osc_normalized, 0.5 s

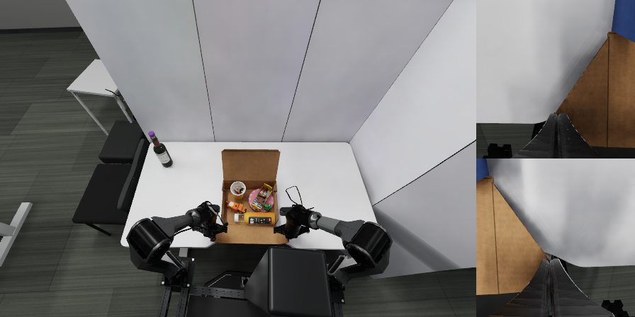R 144 -158 56, -12 -5 -99, 2 -100 5, 0. L 140 186 56, -12 4 -99, -2 -100 -4, 0. Camera -83 47 1022, 55 3 -84, 3 -100 -1

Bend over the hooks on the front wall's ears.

[-0.014, -0.202, 0.035, 0.021, -0.087, 0.043, 1.00, -0.015, 0.203, 0.034, -0.023, -0.098, -0.049, 1.00]
